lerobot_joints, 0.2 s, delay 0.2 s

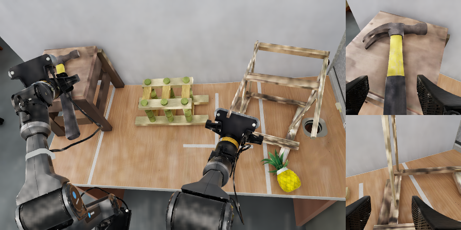R joints -11 74 -13 9 -28 -1, 308 -224 121, 87 -21 -45, -28 -96 -9, 50. L joints 27 65 -64 -4 38 3, 322 312 305, 71 35 -61, 44 -90 0, 60. Camera -118 -200 862, 50 21 -84, 11 -98 -18
{"right_j1.pos": -11.1, "right_j2.pos": 73.7, "right_j3.pos": -13.3, "right_j4.pos": 9.1, "right_j5.pos": -28.4, "right_j6.pos": -0.9, "right_grip.pos": 50, "left_j1.pos": 27.1, "left_j2.pos": 64.8, "left_j3.pos": -64.1, "left_j4.pos": -4.1, "left_j5.pos": 38.0, "left_j6.pos": 3.2, "left_grip.pos": 60}

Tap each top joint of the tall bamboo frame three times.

{"right_j1.pos": -11.1, "right_j2.pos": 73.7, "right_j3.pos": -13.3, "right_j4.pos": 9.1, "right_j5.pos": -28.4, "right_j6.pos": -0.9, "right_grip.pos": 50, "left_j1.pos": 27.4, "left_j2.pos": 63.4, "left_j3.pos": -66.0, "left_j4.pos": -3.9, "left_j5.pos": 40.4, "left_j6.pos": 3.1, "left_grip.pos": 60}
